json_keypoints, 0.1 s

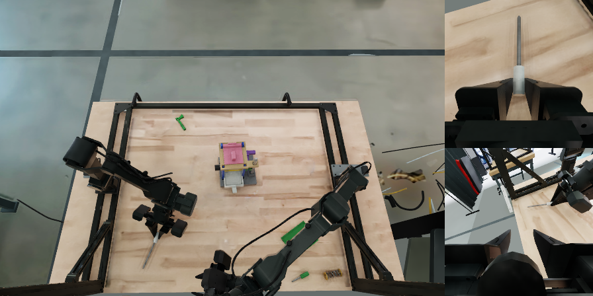R -344 95 147, 2 83 -55, 94 -20 -27, 39. L -190 252 31, -62 23 -75, 36 93 -1, 13. Camera -302 28 1027, 42 -1 -91, 0 -100 1
{"right": {"points": [-345.8, -5.4, 213.7, -371.6, 100.5, 155.5, -316.1, 88.8, 139.5]}, "left": {"points": [-116.4, 224.4, 121.3, -184.4, 268.0, 31.0, -196.5, 236.8, 31.2]}}

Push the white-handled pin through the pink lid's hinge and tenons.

{"right": {"points": [-345.8, -5.3, 213.8, -371.7, 100.5, 155.5, -316.0, 88.8, 139.4]}, "left": {"points": [-90.3, 225.0, 146.4, -160.7, 247.8, 51.4, -164.5, 228.2, 51.6]}}
